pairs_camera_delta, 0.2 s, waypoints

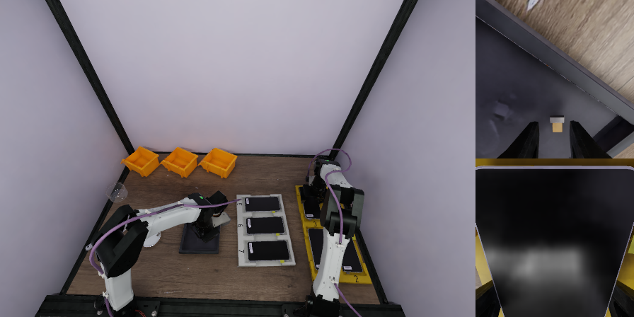R 347 204 968, -2 70 72, 100 4 -2, 76. L -121 313 833, 0 67 74, 59 60 -54, 22. Camera 859, 1 -69 -73

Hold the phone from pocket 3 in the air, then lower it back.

R: position x=+0 y=+3 z=+5 rotation rx=-0.7 ry=-0.2 rz=+0.2 grip=-41 | L: position x=+0 y=+1 z=+1 rotation rx=-0.1 ry=+0.2 rz=-0.3 grip=-1
